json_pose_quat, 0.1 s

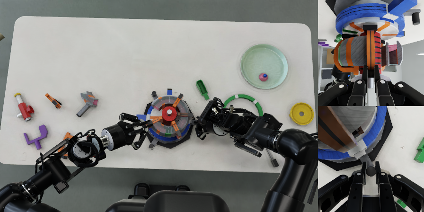R 372 -108 45, 22 40 -89, 87 -50 -1, 19. L 330 77 167, 43 -75 -50, 87 49 1, 13. Camera 140 29 1358, 21 1 -98, 5 -100 0
{"right": {"position": [0.372, -0.108, 0.045], "rotation": [0.120, -0.842, -0.487, -0.198], "gripper": 0.019}, "left": {"position": [0.330, 0.077, 0.167], "rotation": [0.434, 0.438, 0.747, -0.249], "gripper": 0.013}}

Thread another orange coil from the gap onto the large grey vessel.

{"right": {"position": [0.366, -0.109, 0.045], "rotation": [0.119, -0.843, -0.485, -0.198], "gripper": 0.017}, "left": {"position": [0.330, 0.078, 0.167], "rotation": [0.434, 0.437, 0.747, -0.249], "gripper": 0.000}}
